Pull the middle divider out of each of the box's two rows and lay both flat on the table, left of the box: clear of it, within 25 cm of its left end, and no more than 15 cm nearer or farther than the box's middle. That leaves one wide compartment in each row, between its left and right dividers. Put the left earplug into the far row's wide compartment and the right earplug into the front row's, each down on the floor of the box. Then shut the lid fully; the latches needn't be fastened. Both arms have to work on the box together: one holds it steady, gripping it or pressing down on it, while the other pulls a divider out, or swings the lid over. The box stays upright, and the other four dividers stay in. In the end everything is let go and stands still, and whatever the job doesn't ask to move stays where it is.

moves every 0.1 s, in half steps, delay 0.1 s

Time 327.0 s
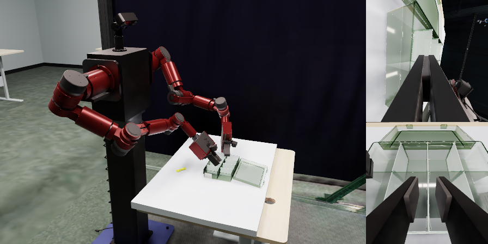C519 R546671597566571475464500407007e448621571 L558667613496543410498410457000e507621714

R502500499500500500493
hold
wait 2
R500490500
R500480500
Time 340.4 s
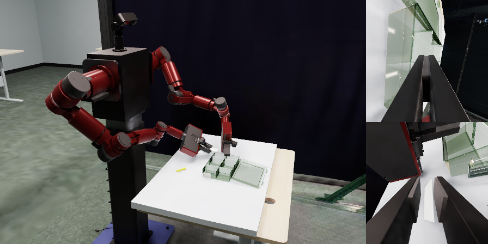C519 R538665629587549509478554419018e435633572 L558667613496543410498410457000e507621714

R474456441515526518508
R473456450517528517500
R476456451517528517500
R487474475510516509500
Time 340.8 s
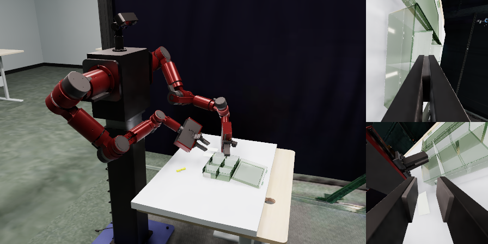C519 R532657616579561497454557432025e434634568 L558667613496543410498410457000e507621714

R499488498
hold
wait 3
R498504490503506503500e502498499
R496516465513522512500e506496500
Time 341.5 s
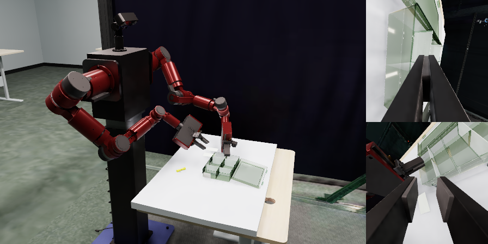C519 R532656615578562496451558435025e435634569 L558667613496543410498410457000e507621714

R490528438528540524500e511492500
R476538423538556533500e513490500
R459544421542568540500e518488502
R441544432544574544500e520486501
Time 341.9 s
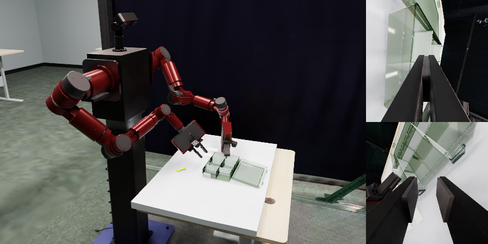C519 R526665599556581486418553478025e437632569 L558667613496543410498410457000e507621714

R427538450542574546500e520486501
R416528469539568548500e518486502
R414516486532558548500e516486503
R425504499526548542500e514488503
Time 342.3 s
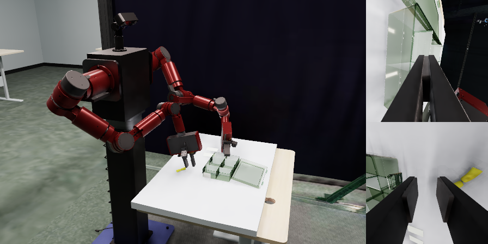C519 R508672591516598493408518536025e441629569 L558667613496543410498410457000e507621714

R442496504518534532500e511490502
R465496504511518519500e507494502
R490498502505508507500e503498501
hold
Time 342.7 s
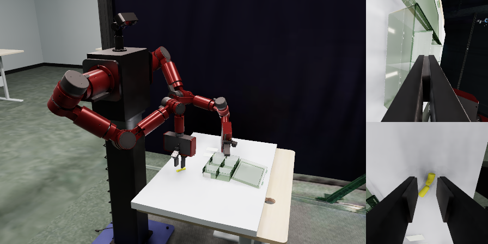C519 R499672592500600500414500551025e442628570 L558667613496543410498410457000e507621714

hold
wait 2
R493510498500516500500
R488520496500532500500
R490514497500520500500
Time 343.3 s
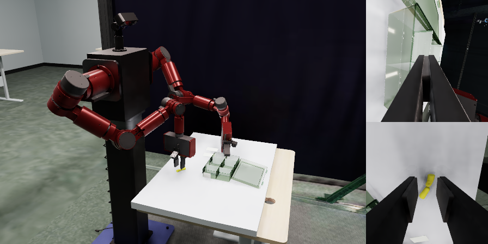C519 R498673591500600500421500562025e441629570 L558667613496543410498410457000e507621714

R496516499500508500500
R496524499500508500500
R496522499
R497514499
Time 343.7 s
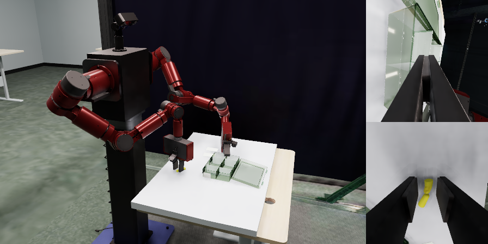C519 R498677592500600500425500566025e439631571 L558667613496543410498410457000e507621714

R499510498
R500506500500500500481
R498502501500500500481
R498500501500500500494e503498490
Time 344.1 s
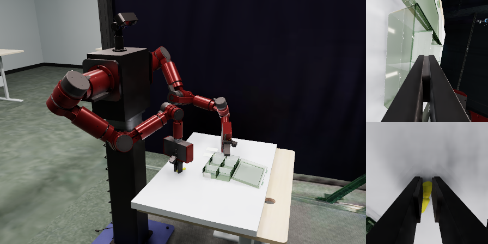C519 R498678591500600500425500566006e439631570 L558667613496543410498410457000e507621714

R500500500e503498490
R501500496
hold
R507474502499496498508
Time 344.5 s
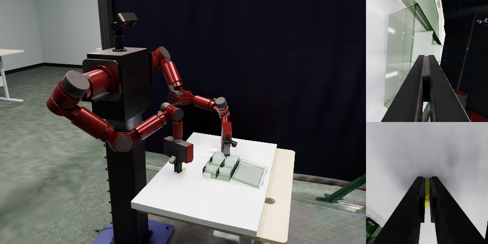C519 R498678591500600500425500566005e439631569 L558667613496543410498410457000e507621714

R513448502500494494500
R535434502501488485500
R549432506501480478500
R553430506500478477500
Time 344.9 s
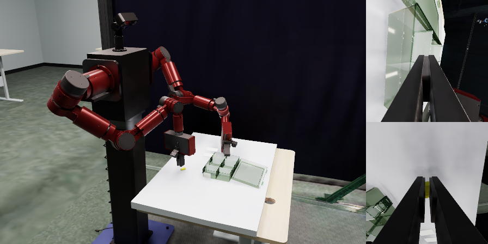C519 R504666592510600501419507559005e443628569 L558667613496543410498410457000e507621714

R553432506500478477500
R532460501500488487500
R508488499
hold
